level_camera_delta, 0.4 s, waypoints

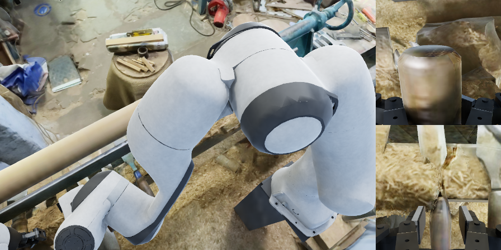R -275 804 113, -21 92 32, 83 0 56, 35. L -438 770 12, 0 100 0, -90 0 -44, 0. Camera 865, 0 90 44, 100 1 0

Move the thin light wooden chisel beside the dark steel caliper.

R494543504499500498500 L500500500500500500499
